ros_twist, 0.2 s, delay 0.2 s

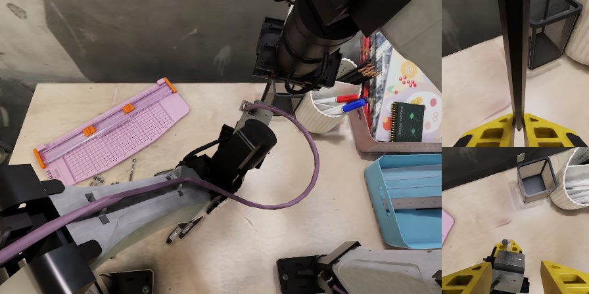R 316 -124 286, 43 -13 -89, -32 -95 -2, 38. L 313 -100 97, 75 -41 -52, -49 -87 -2, 6. Camera 72 4 571, 39 -6 -92, -7 -100 3

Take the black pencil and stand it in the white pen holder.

right_twist: {linear: {x: -0.003, y: 0.012, z: 0.003}, angular: {x: -0.02, y: -0.01, z: -0.01}}
right_gripper: {position: 0.039}
left_twist: {linear: {x: 0.007, y: -0.016, z: -0.004}, angular: {x: 0.00, y: -0.07, z: -0.02}}
left_gripper: {position: 0.000}
